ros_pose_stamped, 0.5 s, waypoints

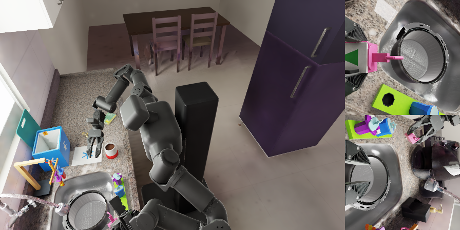R 361 -118 164, 24 87 -42, 97 -26 1, 30. L 271 273 83, 44 -35 -83, -81 -55 -20, 49. Camera 96 690 1164, -19 -70 -69, -96 26 0
right_pose: {position: {x: 0.3611, y: -0.1178, z: 0.1640}, orientation: {x: -0.668, y: -0.516, z: -0.427, w: 0.325}}
right_gripper: {position: 0.0304}
left_pose: {position: {x: 0.2709, y: 0.2725, z: 0.0832}, orientation: {x: 0.830, y: -0.474, z: 0.291, w: 0.043}}
left_gripper: {position: 0.0490}

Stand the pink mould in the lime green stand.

right_pose: {position: {x: 0.3613, y: -0.1179, z: 0.1643}, orientation: {x: -0.668, y: -0.516, z: -0.427, w: 0.325}}
right_gripper: {position: 0.0302}
left_pose: {position: {x: 0.2596, y: 0.2344, z: 0.0926}, orientation: {x: 0.824, y: -0.271, z: 0.497, w: 0.044}}
left_gripper: {position: 0.0050}
